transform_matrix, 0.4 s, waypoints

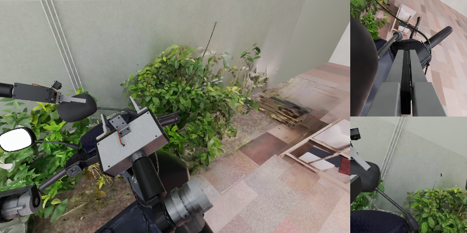R 524 156 1266, 86 47 19, 37 -84 39, 82. L 654 331 1220, 36 -85 -39, -72 -52 46, 0. Base. Camera 140 1 1518, 81 0 -58, 0 -100 0
right matrix: -0.340 0.369 0.865 0.524 0.269 -0.843 0.466 0.156 0.901 0.391 0.188 1.266; gripper: 0.082
left matrix: 0.589 -0.724 0.360 0.654 -0.115 -0.516 -0.849 0.331 0.800 0.458 -0.387 1.220; gripper: 0.000
base: 0.000 0.000 0.000

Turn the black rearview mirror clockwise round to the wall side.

right matrix: -0.343 0.370 0.863 0.524 0.268 -0.842 0.467 0.157 0.901 0.391 0.189 1.267
left matrix: 0.601 -0.699 0.387 0.664 -0.089 -0.540 -0.837 0.336 0.794 0.469 -0.387 1.216
